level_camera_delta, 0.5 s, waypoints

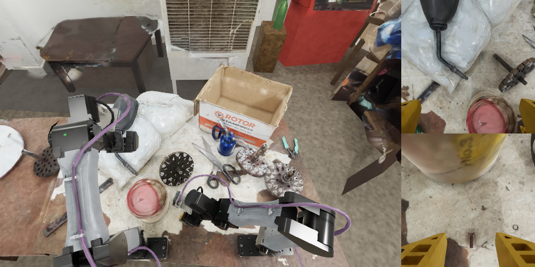R -51 854 208, -59 78 21, 37 3 93, 42. L -261 576 352, 0 87 49, 100 -1 2, 93. Camera 899, 1 83 56, 100 -1 0

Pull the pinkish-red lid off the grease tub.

R470477499514497530541 L500500500
